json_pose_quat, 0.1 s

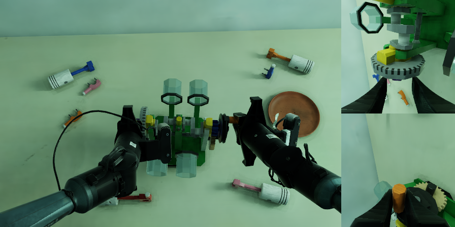R 342 -152 148, 74 22 -64, -66 4 -75, 18. L 319 104 148, 68 1 -73, -73 1 -68, 39. Camera 18 12 855, 44 0 -90, -2 -100 -1
{"right": {"position": [0.342, -0.152, 0.148], "rotation": [0.368, -0.660, 0.619, -0.212], "gripper": 0.018}, "left": {"position": [0.319, 0.104, 0.148], "rotation": [0.261, -0.657, 0.660, -0.254], "gripper": 0.039}}

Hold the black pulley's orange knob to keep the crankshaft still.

{"right": {"position": [0.336, -0.149, 0.148], "rotation": [0.371, -0.663, 0.615, -0.213], "gripper": 0.000}, "left": {"gripper": 0.040}}
